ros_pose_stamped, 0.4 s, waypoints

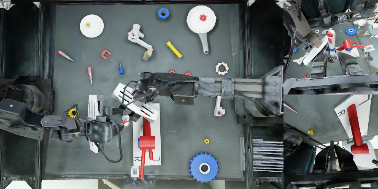R -55 64 162, -39 42 -82, -56 -81 -15, 14. L -57 51 237, 6 -81 -59, -99 1 -11, 24. Camera -21 -3 832, 6 1 -100, 0 -100 -1
right_pose: {position: {x: -0.0547, y: 0.0636, z: 0.1622}, orientation: {x: -0.916, y: 0.263, z: 0.259, w: 0.156}}
right_gripper: {position: 0.0136}
left_pose: {position: {x: -0.0575, y: 0.0506, z: 0.2369}, orientation: {x: 0.609, y: -0.650, z: 0.353, w: 0.286}}
left_gripper: {position: 0.0243}

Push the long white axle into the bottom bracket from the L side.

right_pose: {position: {x: -0.0533, y: 0.0634, z: 0.1605}, orientation: {x: -0.916, y: 0.266, z: 0.258, w: 0.154}}
right_gripper: {position: 0.0000}
left_pose: {position: {x: -0.0581, y: 0.0496, z: 0.2397}, orientation: {x: 0.608, y: -0.648, z: 0.356, w: 0.290}}
left_gripper: {position: 0.0000}
